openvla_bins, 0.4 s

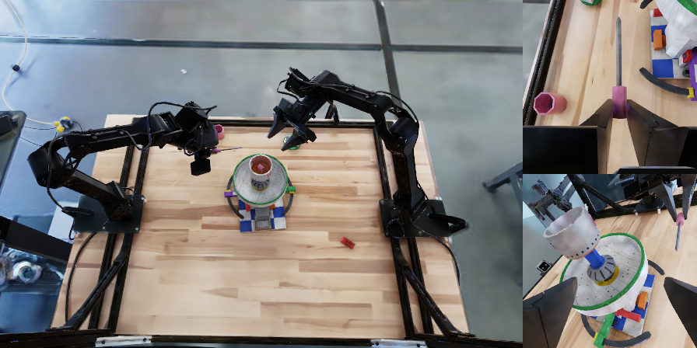R 50 -100 958, -67 73 9, -48 -52 71, 79. L -156 -76 1015, 50 18 85, 13 95 -28, 12. Camera 1024, 1 -42 -91

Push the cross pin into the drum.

128 128 128 128 128 128 255 137 118 104 142 151 174 0
